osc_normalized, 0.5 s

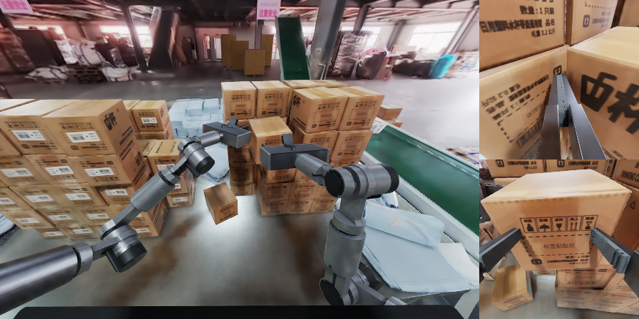R 631 -126 462, 94 14 -32, 15 -99 -1, 76. L 777 -31 463, 80 -57 -19, -58 -81 0, 0. Base. Head 0 36. Camera 141 -1 754, 81 0 -58, 0 -100 0

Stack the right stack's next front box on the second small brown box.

[-0.053, 0.146, 0.002, 0.015, -0.001, 0.043, -0.66, -0.070, 0.171, 0.009, 0.015, 0.002, 0.043, 1.00, 0.000, 0.000, 0.000, 0.000, 0.000]
